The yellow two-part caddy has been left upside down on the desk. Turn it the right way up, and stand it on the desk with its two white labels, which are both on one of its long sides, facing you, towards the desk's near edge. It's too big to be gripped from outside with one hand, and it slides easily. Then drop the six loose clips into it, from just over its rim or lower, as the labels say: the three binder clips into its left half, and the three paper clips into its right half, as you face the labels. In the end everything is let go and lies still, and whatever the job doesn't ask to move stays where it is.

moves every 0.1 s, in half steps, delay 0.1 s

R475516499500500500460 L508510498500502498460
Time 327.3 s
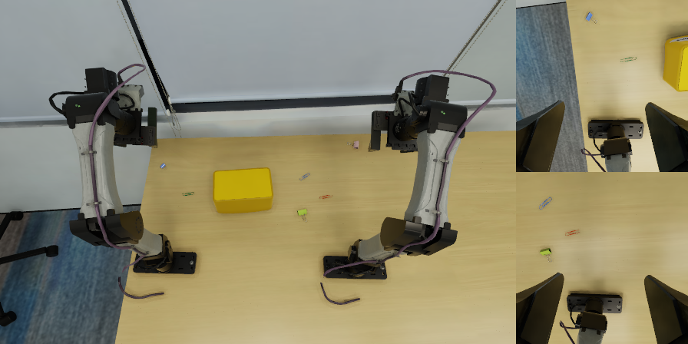C561 R595669362500588547600503495087 L420668368502588547600500496087

R451532499500500500460 L518520499501504496460
R410556497502496500460 L530532496504512487460
R385560498510494498460 L544532494510520478460
R399548503524474495460 L552524494514526469460
R423532513536454495480 L553520498518530466478
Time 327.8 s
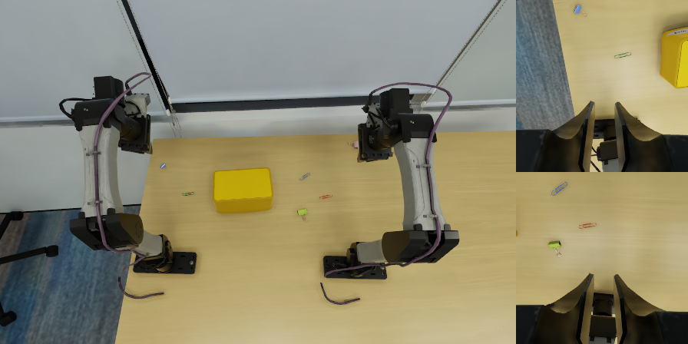C561 R579681360495591542600503506011 L424676366509590542599494492011

R443518521546438493500 L551520502518532464500
R443512523549424491500 L551522502515532462500
R433510523551412490500 L553520502515534462500
R429510524551408492500 L555520500515536462500
R427510522553406492500 L555518498513536461500
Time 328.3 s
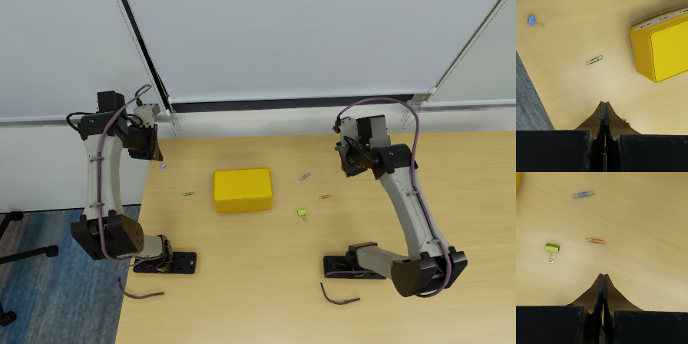C561 R568690359481582554590492543000 L432685366534585541594474476000

R423506521558404493500 L552518496513536461500
R420504519562404492500 L552518496511536461500
R418502518564404494500 L552524496507536460500
R416500518566406495500 L552526496503536461500
R416498516569406497500 L552530496500536459500
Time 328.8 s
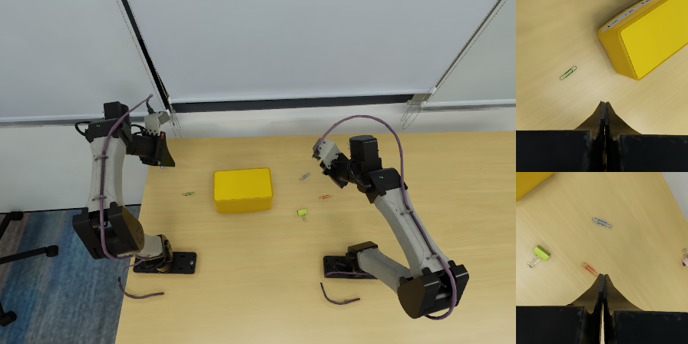C561 R557699359454569556554471579000 L440691365557575533580457458000

R415496514573406498500 L551530492498536460500
R412492511575406500500 L553528490498536460500
R412490509578408503500 L555526487496536460500
R411488505581408507500 L554526485494534460500
R413492503583410508500 L557524481490536459500
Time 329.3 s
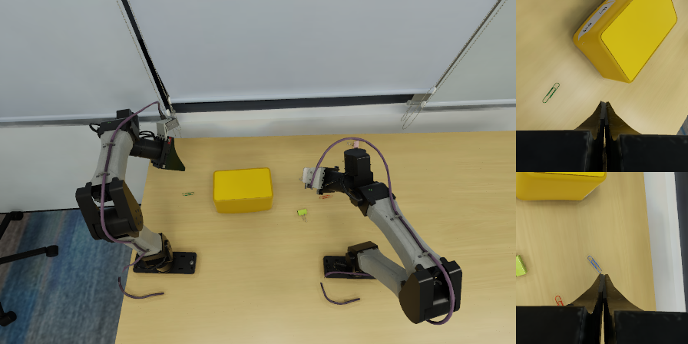C561 R546706360429553546509442581000 L446700366575564518562443446000

R414494500583412510500 L560522472486536460500
R416492500586414514500 L559522468484536460500
R418488499587416520500 L559518468482534461500
R426486496584424523500 L557514471485526466500
R431482491580430523500 L554508475488518472500
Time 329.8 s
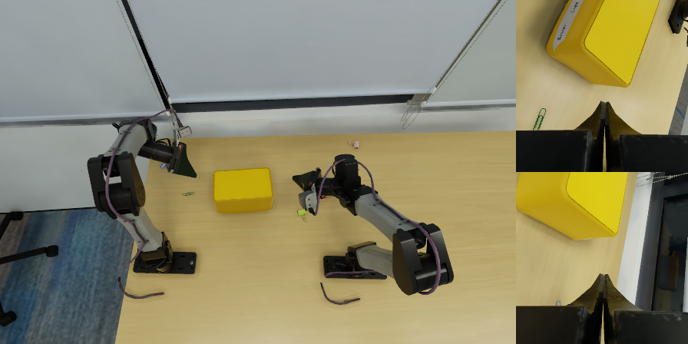C561 R532714361410536523479416549000 L454711364586551496538431438000

R437480488565446522500 L545496481492508479500
R438482485552456518500 L539498480490502481500
R454480482538470515500 L528498485489498486500
R473480485525480512500 L522492488489498488500
R485480487514486510500 L517486491489496488500
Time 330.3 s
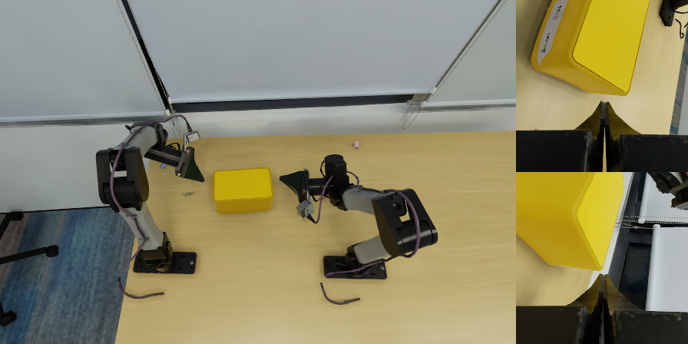C561 R523715361403525508477404516000 L459714363588546490530430435000

R489486486507488507500 L516484489488496488500
R491492485503490506500 L516484487486496489500
R491494485501490506500 L516484487486498489500
R491496485501490504500 L516484487486498489500
R491496485501490504500 L516484487486498489500
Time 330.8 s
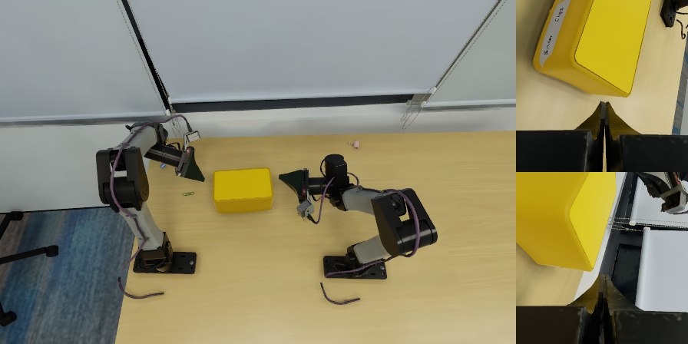C561 R522714361403523508478403511000 L459714363588546491529430435000

R491498485499492504500 L516484487486498489500
R491498485499492504500 L516484487486498489500
R491498485499492504500 L516484487486498489500
R493500483496492503500 L513484485486498490500
R493502483496492503500 L510486486489498494500
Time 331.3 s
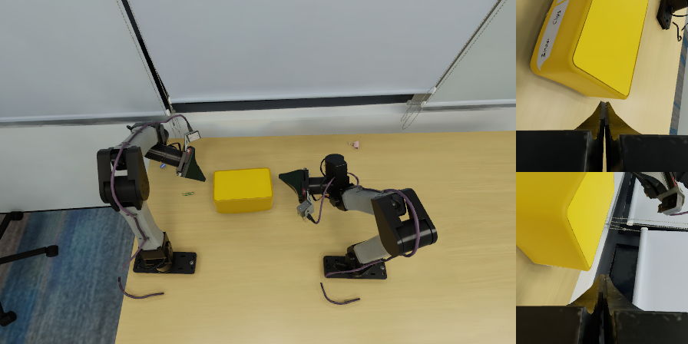C561 R522713362403522508479403509000 L460714363590543490528428436000

R493502483496492503500 L506490489491498496500
R493502483496492503500 L502492491493498497500
R493502483496492503500 L502494491494498499500
R493502483496492503500 L502494489494500499500
R493502485496492503500 L502494489494500499500
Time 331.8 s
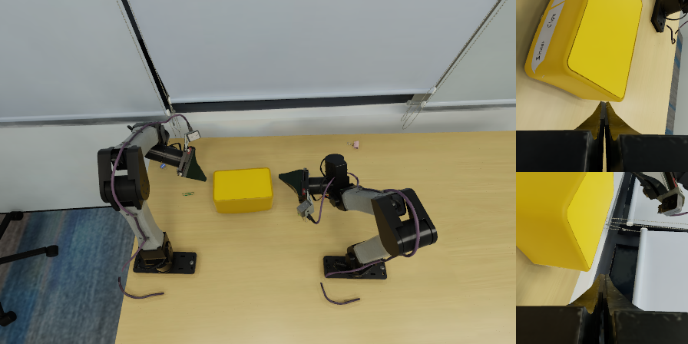C561 R522713361403522507479403509000 L461713363590542490527427437000

R495502487496494503500 L502494489494500499500
R498504492 L502494489494500499500
R499502494 L502494489494500499500
L500494492494500499500
L500496492
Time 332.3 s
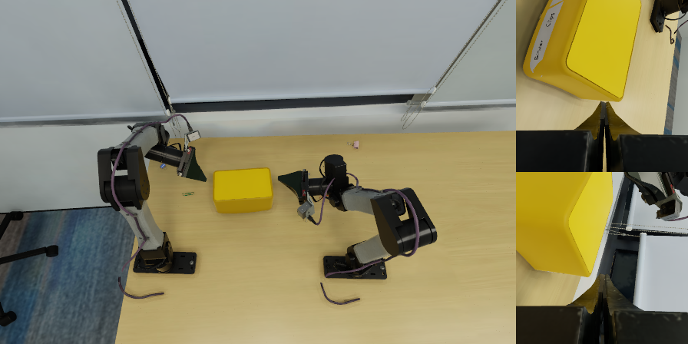C561 R521713360402521505479403510000 L461713362590541489527426438000

L501496496
L501498496
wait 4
R502524500 L497522496
R504548499 L495546497
R504578501 L494576499
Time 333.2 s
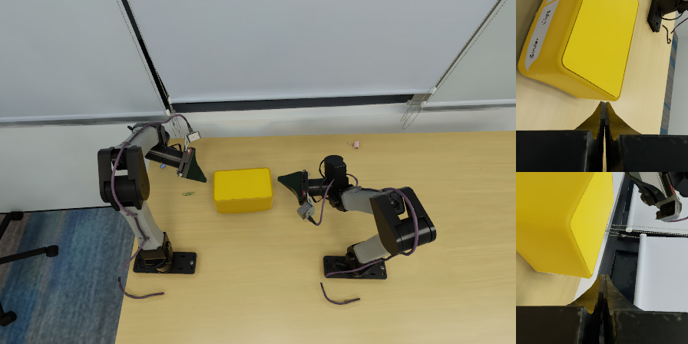C561 R521715359402521504480403511000 L461713361591541488526424441000

R505584505 L493600507
R500566510511502502500 L497596515511500502500
R496544513517502503500 L500586520516500501500
R487510519519502504500 L507558525518498501500
R479496516517502505500 L515536524516498501500
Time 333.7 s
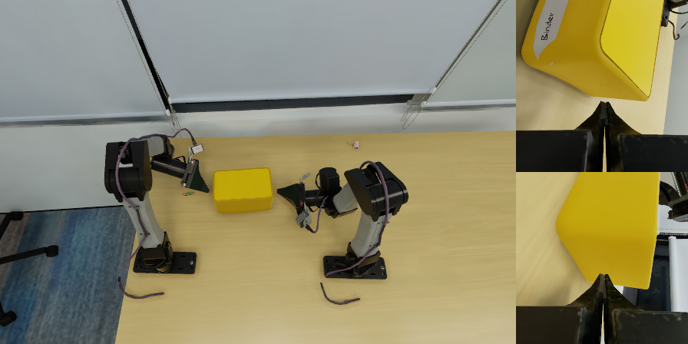C561 R522734357403523502478404517000 L461728359591540486526421444000

R476488515513502504500 L520518521513500502500
R478488514508504500500 L522508520510498500500
R484486513506504501500 L520498519509498496500
R486486511506502501500 L518490517509496492500
R480478502509494504500 L524480518512498488500
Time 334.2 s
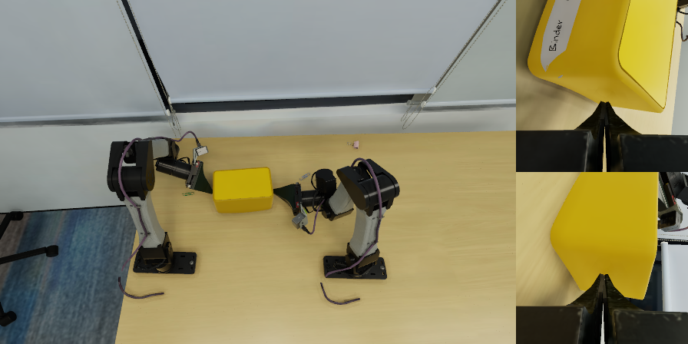C561 R518733357402521501480403512000 L464731359590541487527422444000

R475472495509490506500 L532474516513498483500
R470468492512486508500 L536468518513498481500
R467464488512484508500 L538464517514498477500
R467448488512484508500 L538448517514498477500
R469432488510484508500 L538432517514500479500
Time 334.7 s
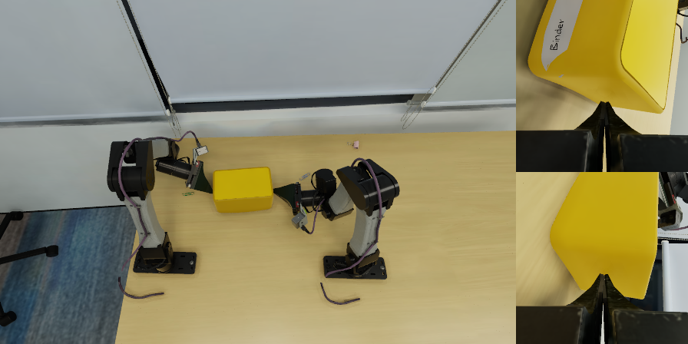C561 R518733357402521502479403513000 L464732360590541487527421445000

R467408488496486511500 L534408518498492478500
R465392488482488514500 L532388518482484479500
R465402486464490513500 L530388517464476481500
R465416486454488513500 L527394513451470481500
R465432486445488513500 L523402512445466478500
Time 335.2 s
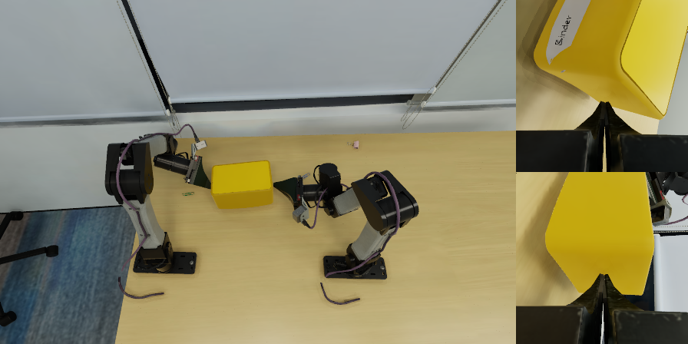C561 R518721358402517504484404522000 L464725361590541489532418453000

R464438484441488511500 L521406514441466479500
R468442480447486512500 L523410516449468477500
R468442480455486511500 L524414520455472476500
R470452479471484510500 L526422519471478475500
R470456479485482509500 L526428519483482475500
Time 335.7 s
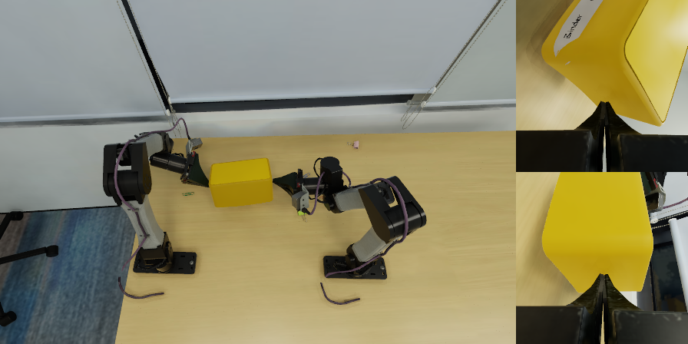C561 R517716360401514503490415552000 L463720361591541490539409486000

R472460479495482507500 L528434519493486475500
R472460479500480508500 L528436517497488474500
R472458479503480507500 L528436517501490473500
R472458481505480507500 L528438517503490473500
R472458481508480509500 L528438517503492473500
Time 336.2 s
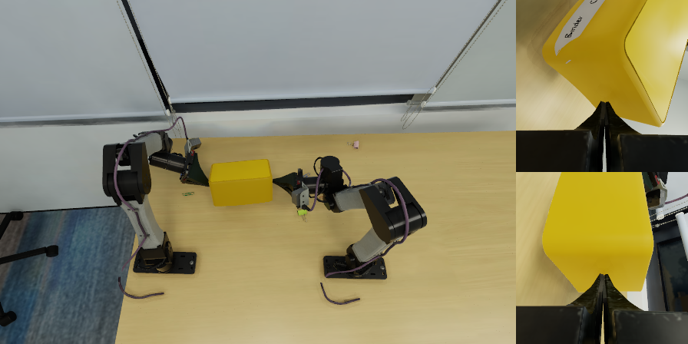C561 R517716359401514503491420559000 L463719361591541490540409493000

R470456481508480509500 L528438517503492473500
R470454481508480509500 L528438517503492473500
R470456483510480508500 L528438519503492473500
R470454483510480508500 L528438519503492473500
R470448483498482509500 L526436519493486475500
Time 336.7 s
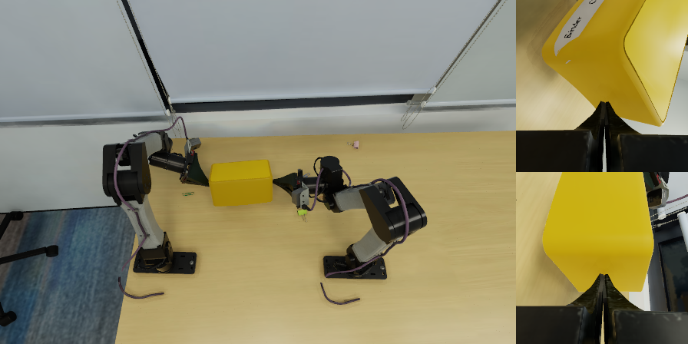C561 R517716359401514503491420560000 L463719361591541490540409494000

R471442485488484511500 L526432519481482475500
R471434487472486512500 L525428522463476477500
R472426491460488512500 L525424524451472479500
R474424493451492511500 L525424526441470479500
R476424492447492512500 L527428523433468480500
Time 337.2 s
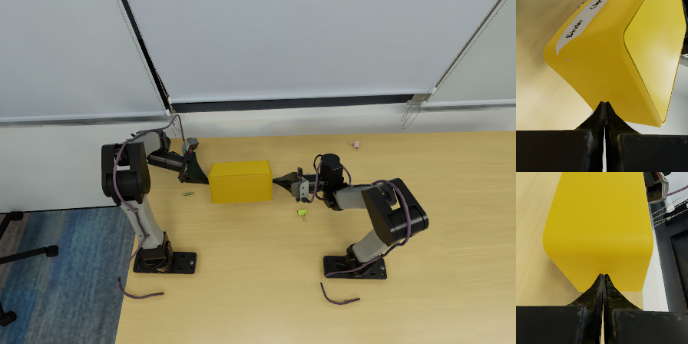C561 R517714360401513503494433574000 L463716362591540492541410511000

R478428492443494511500 L528432521430470483500
R478432492443496511500 L528438519426470484500
R480434492443496509500 L528444519424470486500
R480436492443496509500 L526450519422472488500
R478438494443498509500 L528454519423472490500
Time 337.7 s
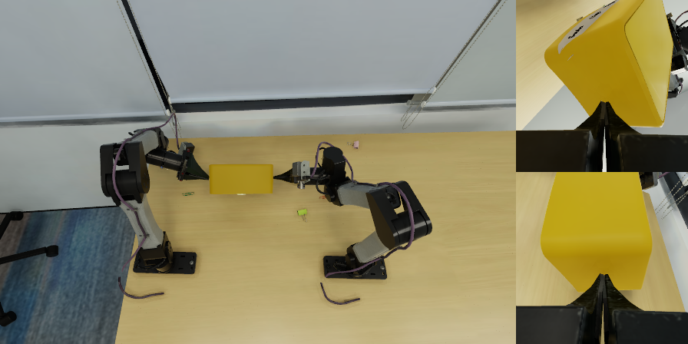C561 R517711361401511506502468595000 L463712364591540492539422550000

R479440496443500509500 L528460517421474493500
R479442496445502509500 L527464513422474497500
R480444500445504511500 L527470511420476499500
R480446504447506510500 L526476509421478503500
R480448510449508510500 L525484505422480505500
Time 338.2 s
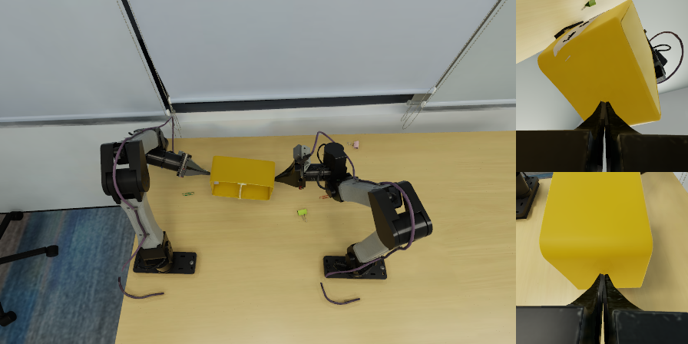C561 R518710359401513508510512599000 L464710366591539490530451582000

R480452514449510508500 L525490501422482507500
R481456520451514507500 L526496497423484511500
R483464526450516506500 L525502491421486513500
R485470529450520506500 L524508485419488516500
R486478533448522504500 L524516479420490519500
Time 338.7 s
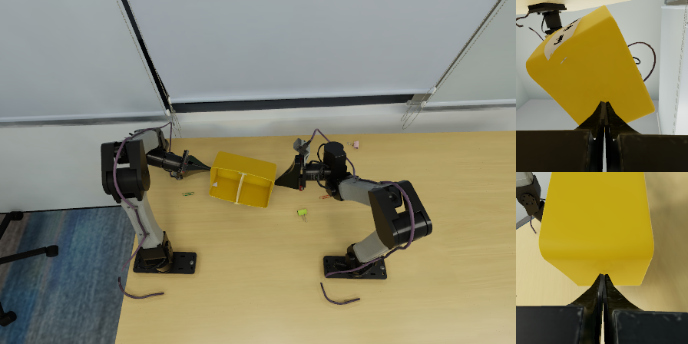C561 R518710357401515508515551585000 L464709368592538488518488598000

R489482537448524504500 L524522475419494522500
R491488538447526502500 L525528469419496524500
R492490542447528500500 L524530465417496524500
R492494544449530498500 L523532463419498526500
R493498546448532496500 L525534459418500528500
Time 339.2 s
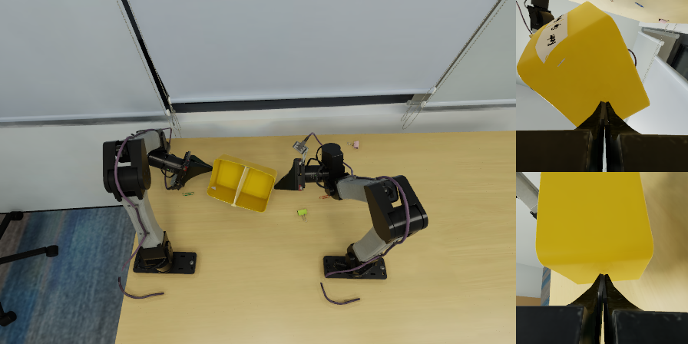C561 R518714355402519509520581555000 L465712369590540482506529596000

R493502548448534494500 L524536455418502530500
R493506550449534491500 L522538453418502530500
R494508552449534491500 L523536451419504532500
R492510553451534491500 L523536451419504532500
R490512553458534492500 L521538451424504531500
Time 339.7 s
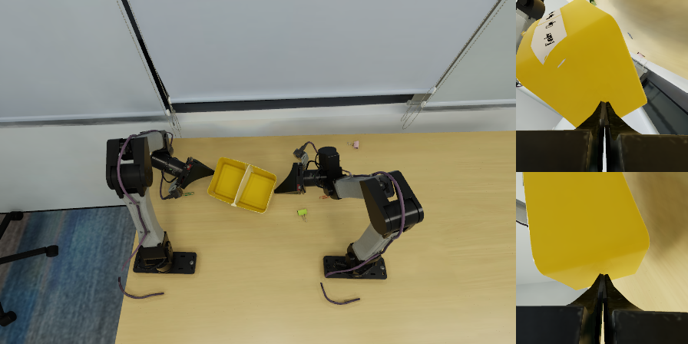C561 R519720353405528510529595514000 L465718367586543473492564576000

R488510555462532493500 L522538453428504530500
R488510553475526495500 L522538453438506526500
R486508552483522495500 L524538455445508521500
R486504552496518499500 L524538457458510516500
R484502552504514501500 L523538459468512512500
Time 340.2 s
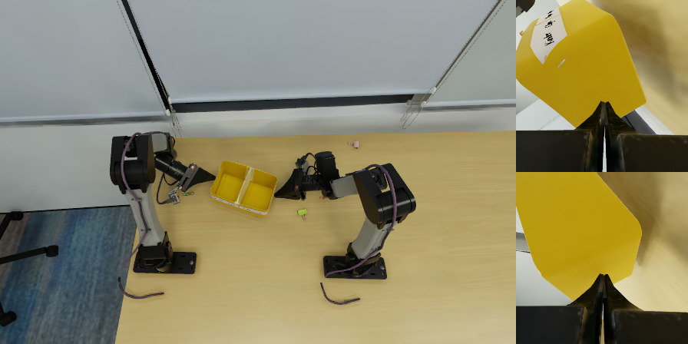C561 R520729354408539511536591480000 L465725366583543465479583552000

R483498550513510504500 L523536461477514508500
R481496550519508504500 L523538463483514505500
R481490550523506506500 L523536463486516503500
R481492550525506505500 L523534461486516503500
R483488548525506503500 L523524461488516502500
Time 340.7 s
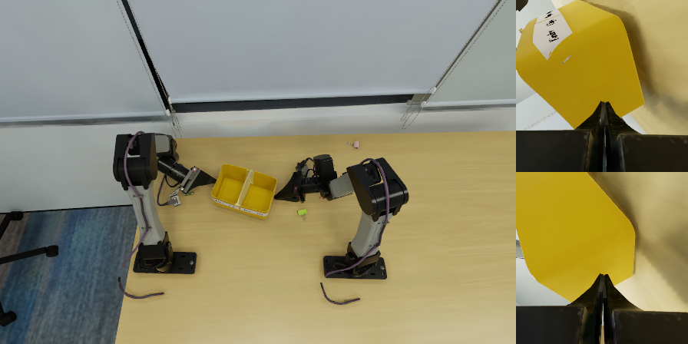C561 R520734354409540510536589472000 L465731366582543463475585546000

R483486548525508501500 L525514459488516502500
R483484548524508499500 L525506459488516500500
R485484548524508499500 L527506458488514500500
R484484546524508499500 L527506458488514500500
R484486546524508499500 L527506458488516500500
